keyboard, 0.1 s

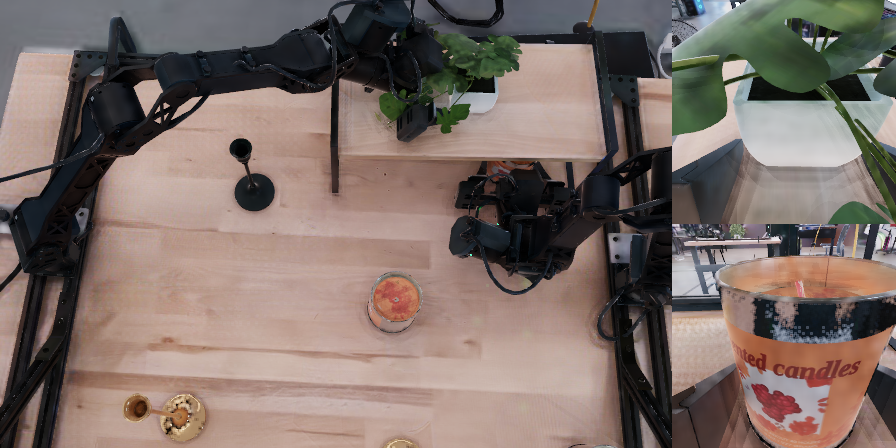R 289 973 445, 8 24 97, 100 0 -8, 79. L 173 837 499, 90 44 -2, -3 0 -100, 79. Camera 999, 0 94 33, 100 0 0

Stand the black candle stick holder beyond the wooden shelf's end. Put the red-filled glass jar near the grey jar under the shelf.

R> a2 r3 s11 L> a14 r2 j1
